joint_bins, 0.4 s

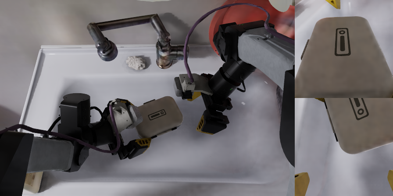R joints 13 118 86 -68 -34 -88, 315 -66 62, -27 51 -82, 96 18 -21, 94. L joints -7 94 21 29 47 39, 289 77 36, 41 -78 -47, -90 -44 -6, 87. Camera 5 2 705, 48 8 -88, 4 -100 -6

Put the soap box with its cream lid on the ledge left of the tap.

126 79 77 174 132 193 255 147 136 116 177 103 88 124
